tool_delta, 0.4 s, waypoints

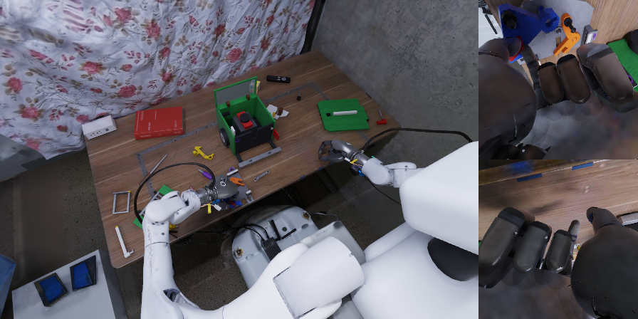R 365 915 566, -50 86 8, -21 -3 -98, 17, tips -59 -148 230, -59 -174 228, -25 -142 141, -5 -144 132, 11 -151 128. L -36 902 334, 3 100 1, 43 -2 90, 2, tips -63 158 210, -65 171 215, -35 149 126, -22 154 116, -3 163 109. Camera 963, 0 86 51, 100 0 0

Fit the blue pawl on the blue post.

R500500500500500500502t500499500i500501500l500500500 L500501508499500500498t500500500
